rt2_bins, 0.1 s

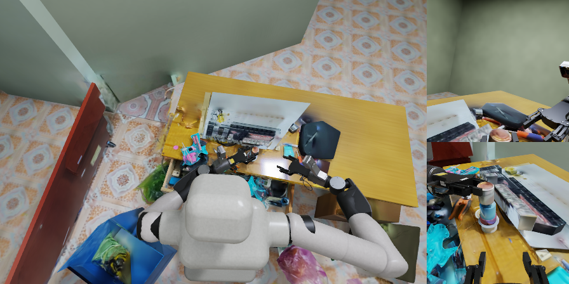R 320 -301 218, 53 74 -42, 82 -58 0, 54. L 369 -155 245, 43 -90 9, -89 -41 21, 37. Camera -24 19 1289, 39 2 -92, 2 -100 -2

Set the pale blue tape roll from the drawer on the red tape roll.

0 128 128 128 128 128 128 56 129 129 127 129 128 128 185
